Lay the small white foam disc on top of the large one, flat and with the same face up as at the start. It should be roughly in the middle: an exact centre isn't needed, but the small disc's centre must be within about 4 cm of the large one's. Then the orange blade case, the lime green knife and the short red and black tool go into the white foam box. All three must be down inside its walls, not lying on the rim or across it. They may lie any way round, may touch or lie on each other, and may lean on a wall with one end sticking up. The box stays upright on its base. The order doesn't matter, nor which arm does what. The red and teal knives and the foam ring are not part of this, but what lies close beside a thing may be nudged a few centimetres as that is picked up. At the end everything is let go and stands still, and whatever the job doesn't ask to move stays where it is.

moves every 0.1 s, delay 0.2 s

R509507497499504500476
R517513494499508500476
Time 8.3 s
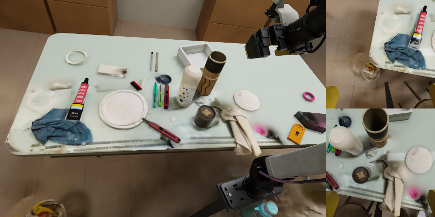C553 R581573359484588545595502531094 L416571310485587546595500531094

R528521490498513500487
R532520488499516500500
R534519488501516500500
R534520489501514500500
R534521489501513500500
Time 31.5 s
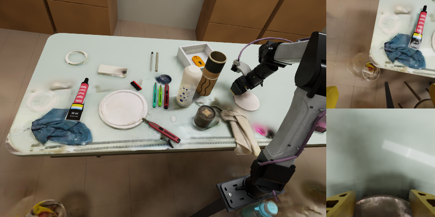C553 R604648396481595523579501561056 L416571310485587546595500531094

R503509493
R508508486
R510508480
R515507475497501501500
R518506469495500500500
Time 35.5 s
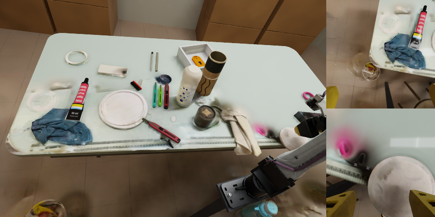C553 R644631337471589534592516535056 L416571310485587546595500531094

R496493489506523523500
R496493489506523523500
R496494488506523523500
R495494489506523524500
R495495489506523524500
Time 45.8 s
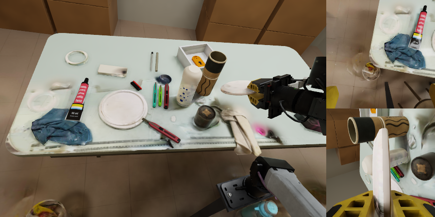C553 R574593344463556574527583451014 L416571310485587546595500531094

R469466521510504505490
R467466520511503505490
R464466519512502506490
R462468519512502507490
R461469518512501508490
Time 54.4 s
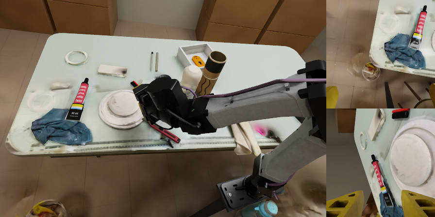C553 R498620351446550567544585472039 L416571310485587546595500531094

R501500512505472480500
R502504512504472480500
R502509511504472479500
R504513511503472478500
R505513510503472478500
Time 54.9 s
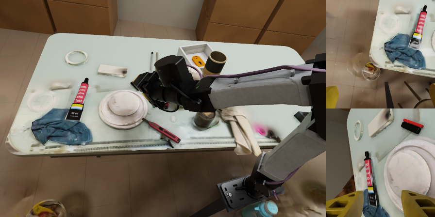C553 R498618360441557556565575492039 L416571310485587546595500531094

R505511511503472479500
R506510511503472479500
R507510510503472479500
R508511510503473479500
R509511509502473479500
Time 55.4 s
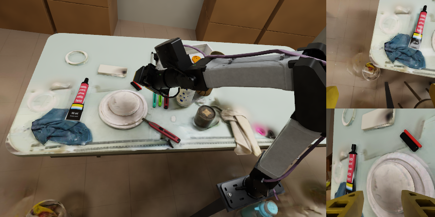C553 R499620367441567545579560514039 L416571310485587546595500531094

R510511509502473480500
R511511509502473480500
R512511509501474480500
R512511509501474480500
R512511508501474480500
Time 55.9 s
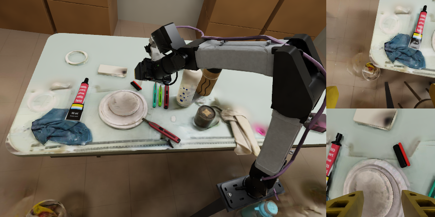C553 R499623377448578535583536543039 L416571310485587546595500531094

R512511506500474479500
R512512504500474479500
R510518503499481484500
R510523501497487489500
R510525501496493492500
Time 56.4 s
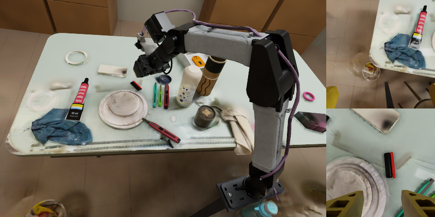C553 R498625383457586527573516567039 L416571310485587546595500531094

R507520503496496495500
R504513503497497498500
R502508503497498499500
R502506503
R501506503
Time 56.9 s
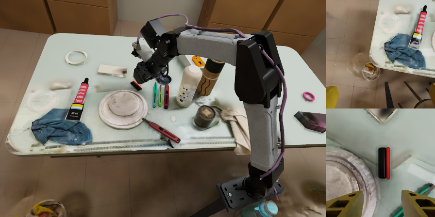C553 R499633384462590523570512570039 L416571310485587546595500531094

R501508502
R500508503
R500506503
R501502502
R501499501
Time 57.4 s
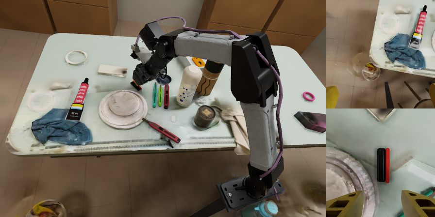C553 R498636384462590522570512570039 L416571310485587546595500531094

R502498501
R502498501
R502498501
R502498501
R502498501
R502498501
R503500500
R504502499
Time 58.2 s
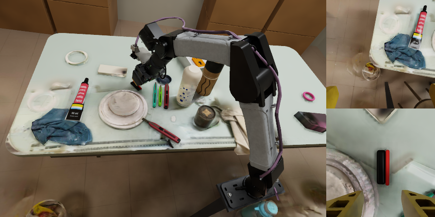C553 R498636385462590523570512570039 L416571310485587546595500531094

R503503497
R502503495
R501503495
R501503495
R501503495
R501503495
R501503495
R501503496
R501502497
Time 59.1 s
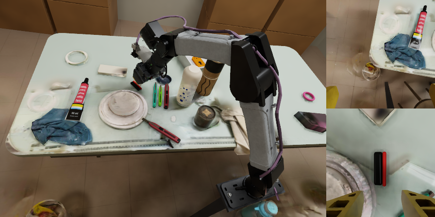C553 R499636386462590523570512570039 L416571310485587546595500531094

R501501498
R501501498
R501501498
R501501498
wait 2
R494508503501500498494
R487515507503500496494
R482523511505501494500
R482528511506501493500
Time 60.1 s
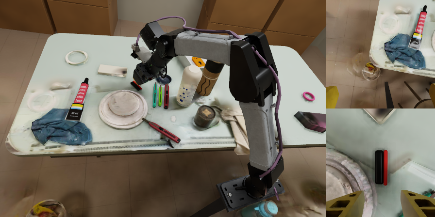C553 R498636386462590522570513570036 L416571310485587546595500531094

R485527506505501494500
R489523505505501497500
R493519505504501499500
R495516505504501500500
R497519502503501500500
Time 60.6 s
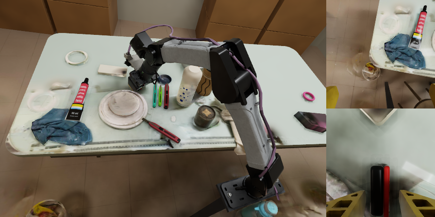C553 R494648389468592523570506571035 L416571310485587546595500531094

R500526499
R502526496
R504525494499501497500
R507526491498501496474
R508527490497501495474
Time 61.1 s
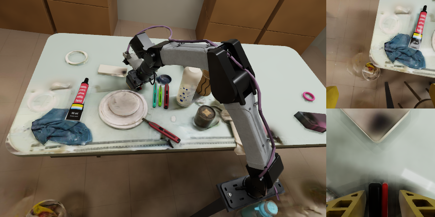C553 R491648392464588529570505571035 L416571310485587546595500531094

R508525488496501495487
R508524486495501495500
R508513486495501495500
R508502487495501494500
R508488487495501494504
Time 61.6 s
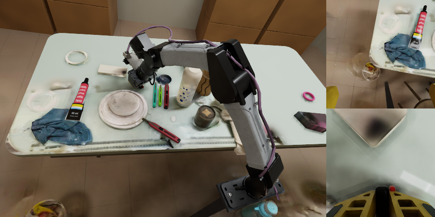C553 R491649393464588532571504571013 L416571310485587546595500531094

R507474488495500495500
R504460491497500497500
R500449495
R505444498
R511442499501502500500
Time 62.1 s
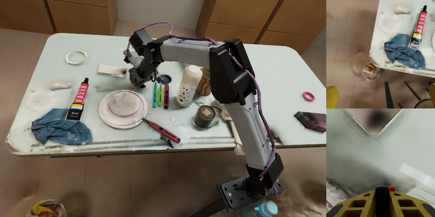C553 R493643391469591526571504570013 L416571310485587546595500531094

R522446500502503500500
R530446503503503501500
R538449510504504501500
R542455513504505501500
R542464513503504500500
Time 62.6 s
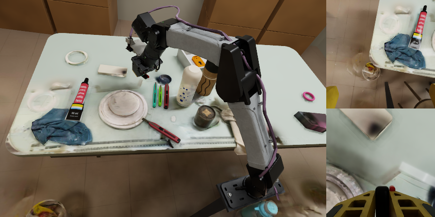C553 R499629393470591528573503569013 L416571310485587546595500531094

R540471512502503500500
R538474513502503500500
R538473514503503501500
R537471517503504502500
R536469518504505504500
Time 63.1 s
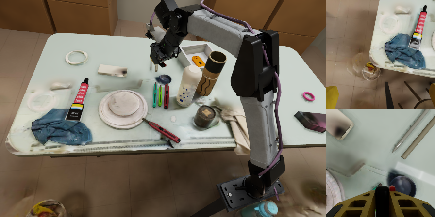C553 R515622402473591531577502563013 L416571310485587546595500531094

R534469520505505505500
R533467522506506506500
R531466524507506506500
R530466526508506506500
R530469527507505506500
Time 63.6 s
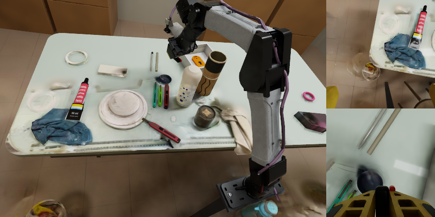C553 R529621410474591533583504556013 L416571310485587546595500531094

R530475526506504506500
R530482526505502505500
R530493525503501503500
R529503525
R529509523500498502500
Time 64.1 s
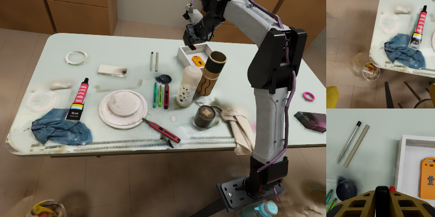C553 R543612422471586542587505549013 L416571310485587546595500531094

R530510522
R529509520501498502500
R519504514501498502500
R513507509501497501500
R508508509501497502500
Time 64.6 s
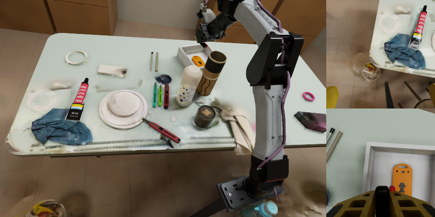C553 R559616433471585544588506548013 L416571310485587546595500531094

R507509509501497502500
R505509509501498502500
R505505507
R503504506
R499503505503499501500
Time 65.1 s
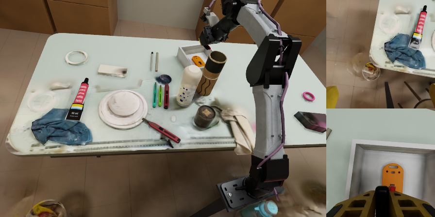C553 R563620435469585542587507549013 L416571310485587546595500531094

R497505504503499501500
R497509503
R497506502
R497501504504499501500
R497496504504499501500
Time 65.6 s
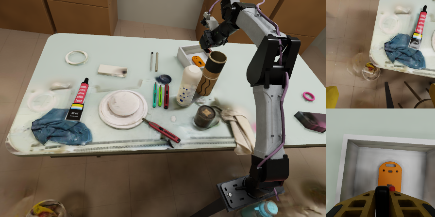C553 R563625435469586541587508549013 L416571310485587546595500531094

R497492503504499501500
R497489503504499501500
R497490502504499501500
R497490502503500501500
R497490502503500502500
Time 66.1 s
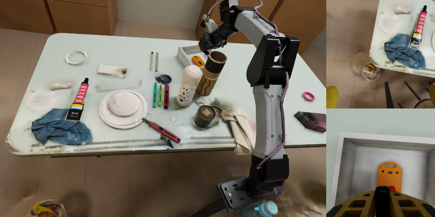C553 R563627436469586541587507550013 L416571310485587546595500531094

R497489501503500502500
R497489501503500501500
R497490501503500501500
R497489501503500501500
R497489501503500501500
R497490501503500501500
R498489501503500501500
R497489501503500501500
R497490501503500501500
R498490501503500501500
R498490501503500501500
R497490501503500501500
R497490501503500501500
R497490501503500501500
R498490501503500501500
R498490501503500501500
R498489500
R498487501503500501500
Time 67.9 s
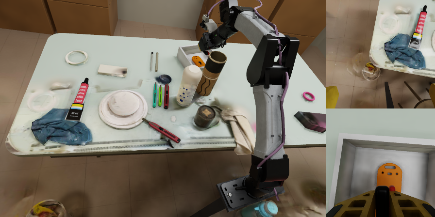C553 R563627436469586542586507550013 L416571310485587546595500531094

R498487501503500501500
R498487501503500501500
R498486501503500501500
R497497501503500501500
R497508500503500501500
R498521500503500501500
R498523502504500501500
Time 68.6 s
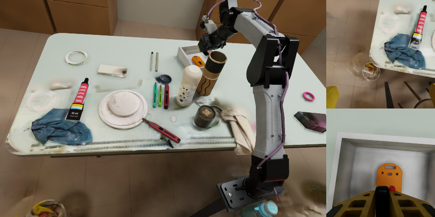C553 R563631435469586541586508550013 L416571310485587546595500531094

R497512507507500502500
R496504511509500502500
R496501511508500502500
R497502509507500502500
R497502505504500501500
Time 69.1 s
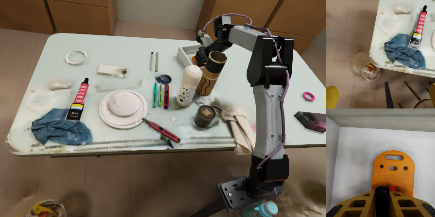C553 R563644434469587540586508550013 L416571310485587546595500531094

R498502502
R499502499501500500518
R499502498500500500518
R499491498500500500512
R500480497
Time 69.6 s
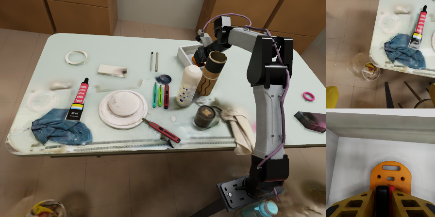C553 R563643436468584544586507550024 L416571310485587546595500531094

R500466497
R499452498
R499442500
R500440498
R494445490500501500490
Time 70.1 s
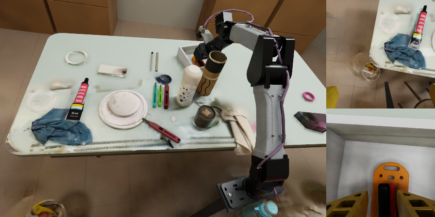C553 R563637437468584543586507550029 L416571310485587546595500531094

R488452483498502500490
R479465474497505499494
R470467471498507499500
R462468468500508499500
R460470470502509499500
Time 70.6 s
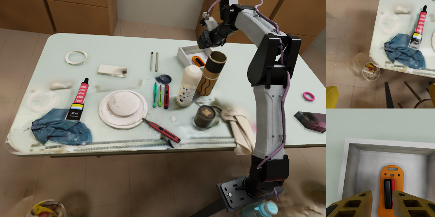C553 R561624435469585543587507548021 L416571310485587546595500531094

R465474473503510499500
R469477477503512499500
R471478478504513499500
R470478478504513499500
R470479475504512500500
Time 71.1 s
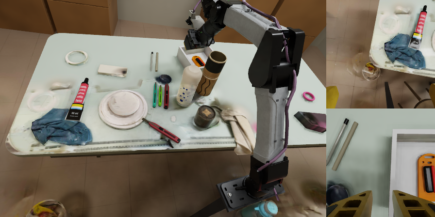C553 R543618421474587542590507542021 L416571310485587546595500531094

R470478475504512500500
R472480474504512500500
R473481474504513500500
R474484471504513499500
R475486470504513499500
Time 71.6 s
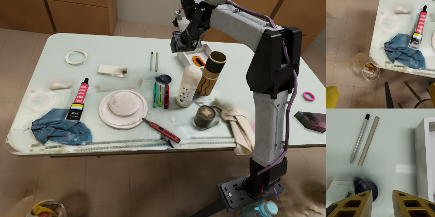C553 R529616410479587544594505534021 L416571310485587546595500531094

R477487468504513499500
R480489467504513499500
R484491466504514499500
R487493465504514500500
R491496464504514500500
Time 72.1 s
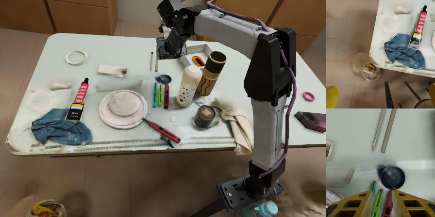C553 R518617398485588545596503527021 L416571310485587546595500531094

R494497464504514500500
R497498465505514500500
R500500465506513501500
R507502466506513501500
R511503467507513501500
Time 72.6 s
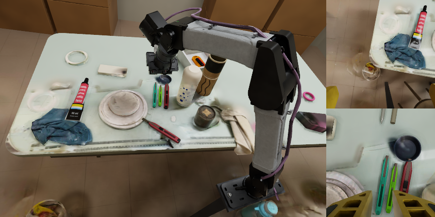C553 R513623380493589544599500516021 L416571310485587546595500531094

R515504471507514501500
R515504475507513501500
R512500485507511502500
R509502496507509502500
R506504504507506502500
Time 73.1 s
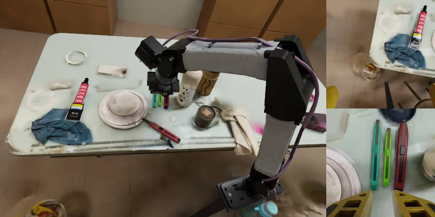C553 R517629367500590544600497506021 L416571310485587546595500531094

R505506507507505502500
R505506507506504501500
R505504508506504500500
R504504509505503500500
R505505509505503499500
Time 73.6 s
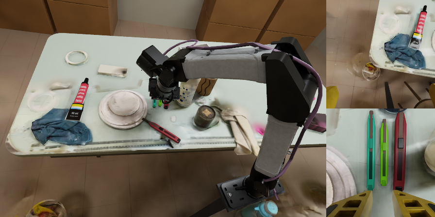C553 R518634366499589546600500502021 L416571310485587546595500531094

R507508509504503498500
R508510508503503497500
R508512508503503497500
R508511506502502496500
R508509504502502496500
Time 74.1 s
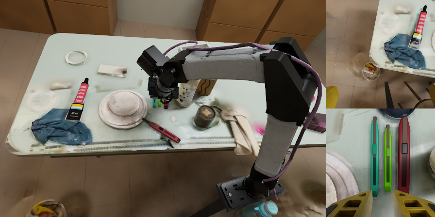C553 R517635368497587548600503501021 L416571310485587546595500531094

R508506504502502496500
R508505503502502496500
R508505503502502496500
R509505503502502496500
R508505503502502496500
R509505503502502496500
R509505503502502496500
R509505503502502496500
R509505503502502496500
R509505502502502496500
R508504502502501496500
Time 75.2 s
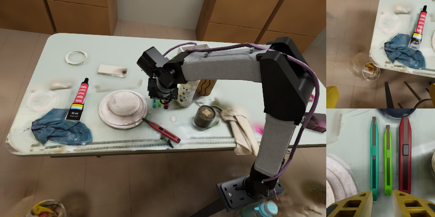C553 R517636368497587549600503501021 L416571310485587546595500531094

R505503502501501497500
R503502502
R503501502
R503500502
R502500502
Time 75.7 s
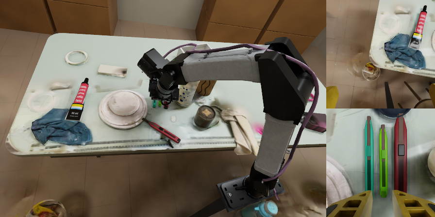C553 R519637368500587549600500500021 L416571310485587546595500531094

R502500502
R502500502
R502500502
R502500501
R502500501
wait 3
R500508507
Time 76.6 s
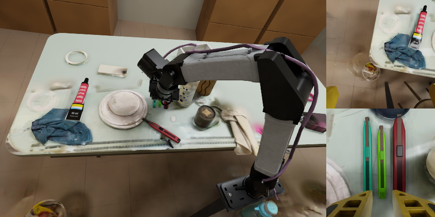C553 R519637369500587550600500500021 L416571310485587546595500531094

R500516514
R500520517
R499519518
R495514515
R492511513502499503500
R492510510502499503500
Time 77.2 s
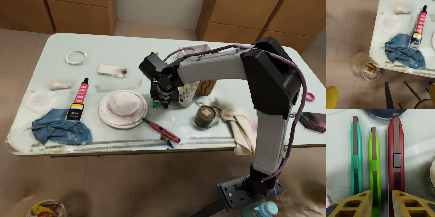C553 R521645374504587549600497498021 L416571310485587546595500531094

R494513508
R496517505
R499521503497499500500
R501518500496499500500
R499513497496498500500
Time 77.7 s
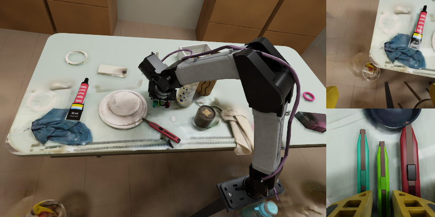C553 R519648378502585553600499498021 L416571310485587546595500531094

R499510495496498500500
R500510495496498500500
R500511494496499500486
R500511494496499500486
R500500494495499500494
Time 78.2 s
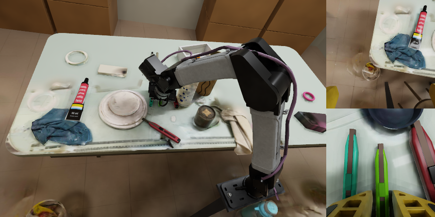C553 R519648379501584553600499498017 L416571310485587546595500531094

R501488494495499500495
R500474493495499500495
R499460495496499500490
R496447498498499502490
R494436501500499504490
